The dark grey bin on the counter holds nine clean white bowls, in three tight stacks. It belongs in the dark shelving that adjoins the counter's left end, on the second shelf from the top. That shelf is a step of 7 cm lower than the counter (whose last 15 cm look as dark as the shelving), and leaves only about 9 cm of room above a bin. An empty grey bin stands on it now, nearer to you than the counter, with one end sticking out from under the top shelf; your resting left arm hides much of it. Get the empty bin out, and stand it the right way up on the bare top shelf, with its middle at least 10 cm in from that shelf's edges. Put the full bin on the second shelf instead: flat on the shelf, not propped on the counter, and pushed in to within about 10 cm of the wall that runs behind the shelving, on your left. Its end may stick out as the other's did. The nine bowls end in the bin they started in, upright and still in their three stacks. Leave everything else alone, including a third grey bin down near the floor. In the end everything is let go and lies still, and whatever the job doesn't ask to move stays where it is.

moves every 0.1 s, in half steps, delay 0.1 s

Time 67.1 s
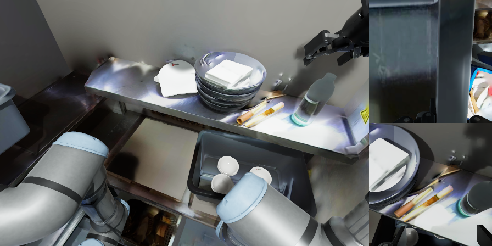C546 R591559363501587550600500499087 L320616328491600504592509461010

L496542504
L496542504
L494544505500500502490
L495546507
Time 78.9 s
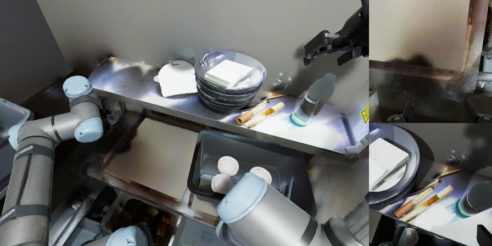C546 R591559363501587550600500499087 L421658388492595530456524413064

L759570475510598515500
L708556475507580511500
L728560452510588513500
L736564429511592513500
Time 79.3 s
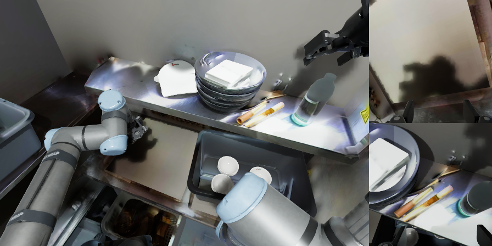C546 R591559363501587550600500499087 L448666386499594535427523435064

L686550437509574511500
L698554415511580511500
L698556397511582511500
L704560379513588511500
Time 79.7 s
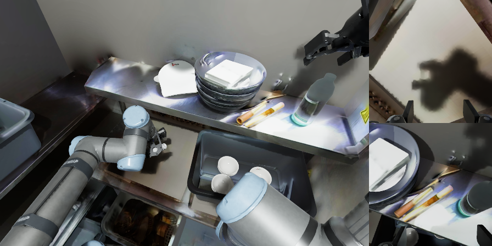C546 R591559363501587550600500499087 L476674376508592538407521469064

L698560363513588511500
L679556359513584511500
L654550364513576509500
L625542377513564507500
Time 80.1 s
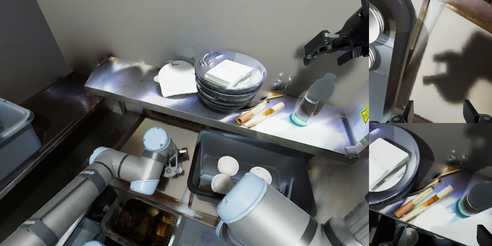C546 R591559363501587550600500499087 L497680361517591538402518500064

L597532397511552505500
L568522424508538503500
L541514451504524502500
L523508471502514502500
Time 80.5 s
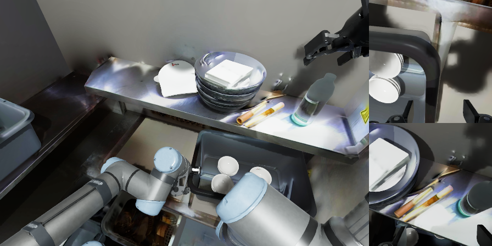C546 R591559363501587550600500499087 L508684350523590538404516521064

L511504487502506502500
L505500493
L504500498
hold
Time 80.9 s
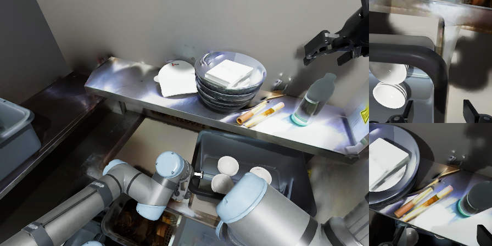C546 R591559363501587550600500499087 L509684348524590538404515524064

hold
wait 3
L506504515
L520516552498500500500
L540538602496500500500
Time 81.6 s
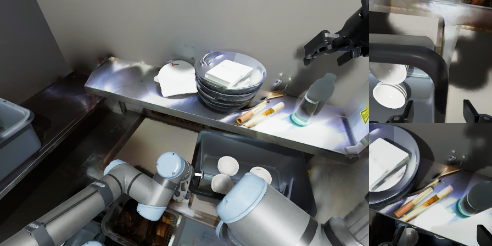C546 R591559363501587550600500499087 L509685349523590538404515524064

L555564653494500501500
L565590686492500501500
L561606688492500501500
L548598660494500501500
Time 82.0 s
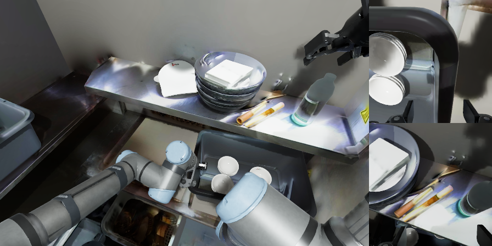C546 R591559363501587550600500499087 L516693367523591535404515523064

L533574611
L518546568
L510524537
L504510520
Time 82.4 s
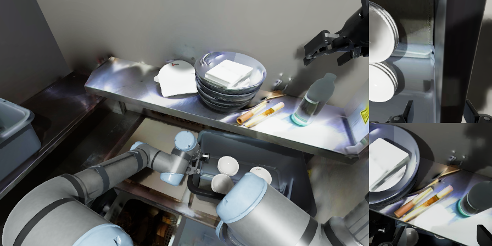C546 R591559363501587550600500499087 L520701379523591534404515523064

L501504510
L501500506
L500498504
hold
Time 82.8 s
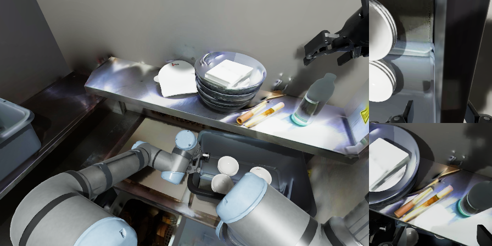C546 R591559363501587550600500499087 L520702381523591534404515523064

hold
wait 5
L498500500500500500460
L500500500500500500460
L500500498500500500460
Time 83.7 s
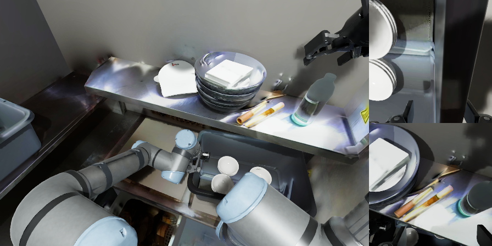C546 R591559363501587550600500499087 L520702381523591534404516523064

L500500498
L500498498500500500460
L500498498500500500460
L500498498500500500474
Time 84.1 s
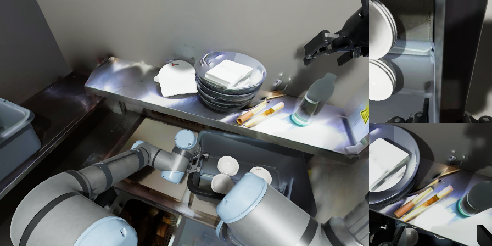C546 R591559363501587550600500499087 L520702381523591534404516523024

L500496498500500500476
L500496498500500500482
L500494498500500500490
L488492501500500500490
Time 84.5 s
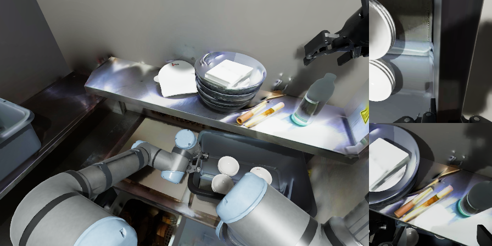C546 R591559363501587550600500499087 L520702380523592533404515523010

L479490506500500500490
L467488510
L465490512
L461492510
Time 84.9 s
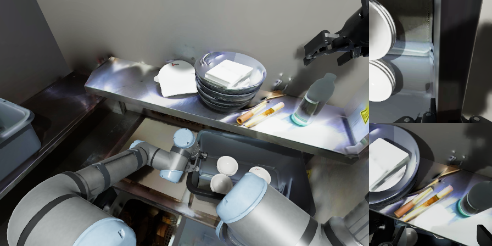C546 R591559363501587550600500499087 L517701381522592533404515523010

L459492509
L455492509
L453492507
L453494507
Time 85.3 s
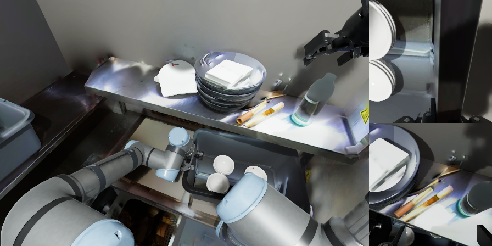C546 R591559363501587550600500499087 L512701382522592533404515523010

L451494508502498500490
L462494506
L462494506
L460494504500496500490
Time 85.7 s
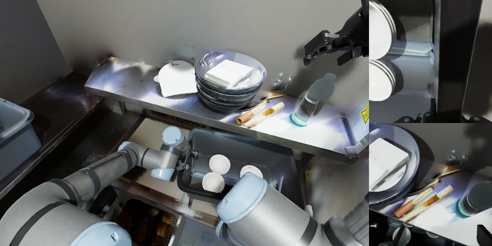C546 R591559363501587550600500499087 L507700383522592533404515522010

L456496505
L454496505
L452496505
L450496506500496500490
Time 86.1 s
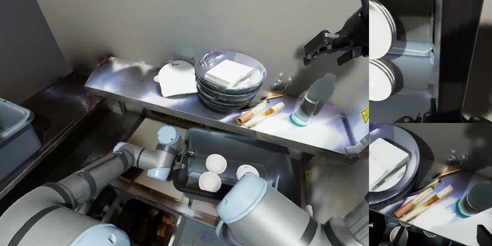C546 R591559363501587550600500499087 L502700383522592533403515521010

L450496506
L454496505
L454496505
L454496503
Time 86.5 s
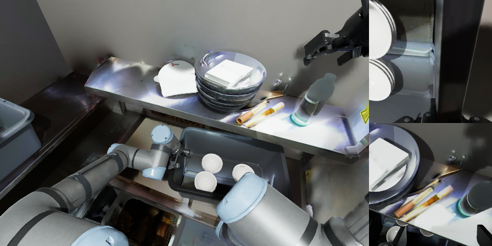C546 R591559363501587550600500499087 L496700384521592533403515520010

L452496503502498500490
L452496503500496500490
L450496506
L450496506
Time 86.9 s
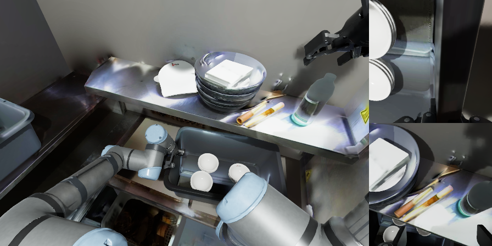C546 R591559363501587550600500499087 L490700384521592533403515519010

L450498506
L454498505
L454498505502496500490
L454496505
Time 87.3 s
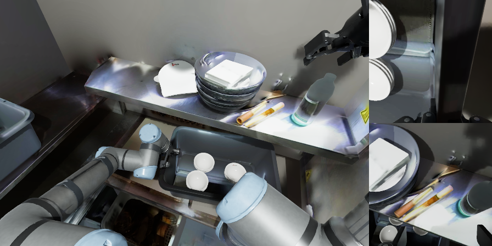C546 R591559363501587550600500499087 L485700385521592532403515518010

L452496505
L452496503500496500490
L450496504
L450496504
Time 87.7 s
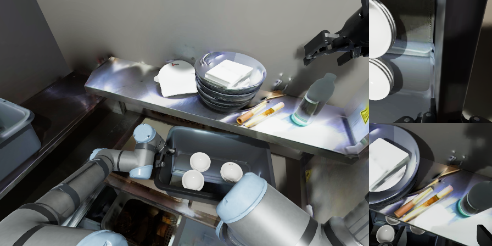C546 R591559363501587550600500499087 L479700385520592533403515516010

L450498506
L454498505500498500490
L454498505
L454496505500496500490
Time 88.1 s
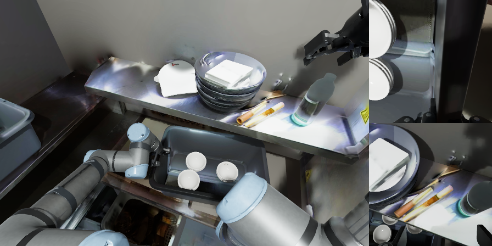C546 R591559363501587550600500499087 L473700385520592532402516516010

L452496503
L452496503
L450496504
L450496504500496500490
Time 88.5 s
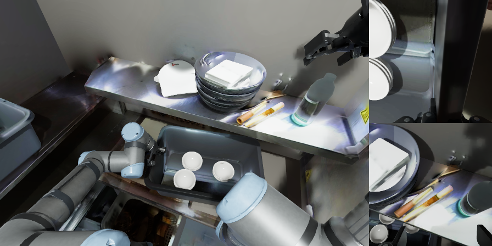C546 R591559363501587550600500499087 L468700386519593532402516514010

L450498504
L454498505
L456498503
L454496503
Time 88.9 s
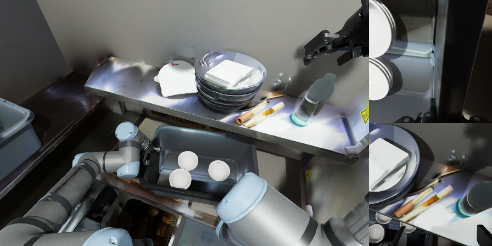C546 R591559363501587550600500499087 L462700386519593532402516513010

L454496503
L452496503502498500490
L452496503
L450496504502496500490
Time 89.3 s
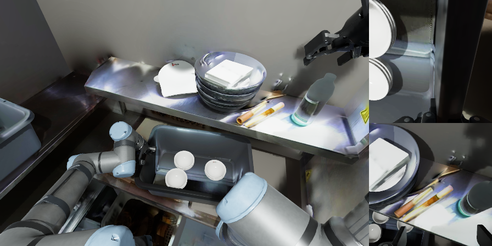C546 R591559363501587550600500499087 L456700386519593532402516512010

L450498504
L454498503
L454498503
L454496503500498500490
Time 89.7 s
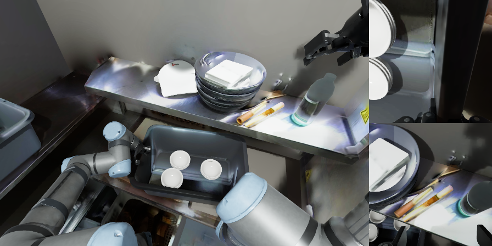C546 R591559363501587550600500499087 L450700387519593533402516511010

L454496503
L452496503
L452496503500498500490
L450496504
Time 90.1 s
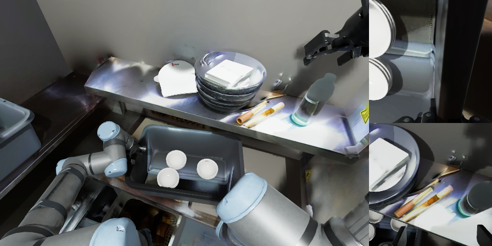C546 R591559363501587550600500499087 L445700387518593532402516511010

L450494506502496500490
L454494505
L454494505
L454496503
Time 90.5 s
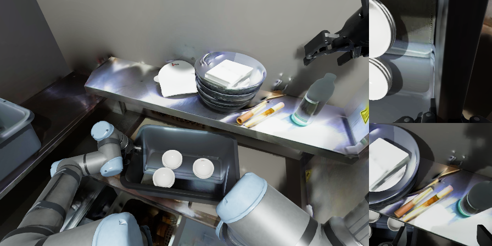C546 R591559363501587550600500499087 L439700387518593532402516509010

L452496503
L450496504
L450496502500498500490
L450496504
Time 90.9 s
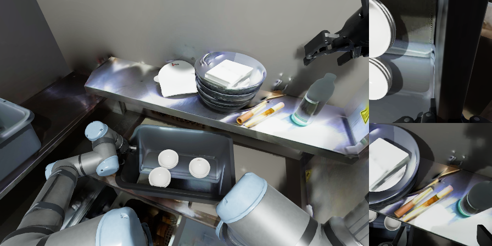C546 R591559363501587550600500499087 L433700387518593532402516509010

L450494504
L454494503
L454496503
L454496503502498502490
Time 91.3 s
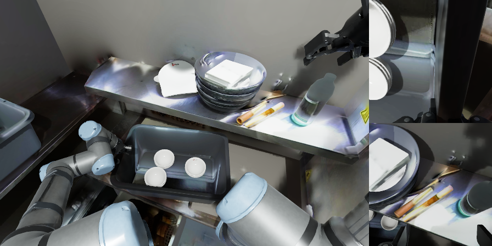C546 R591559363501587550600500499087 L428700387518593532402516508010

L452496503
L450496504
L450496504502498500490
L450496504
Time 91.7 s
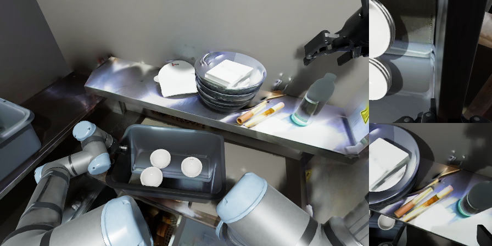C546 R591559363501587550600500499087 L422700387517593533402516507010

L450496504
L454496503500498500490
L454496503
L452496501
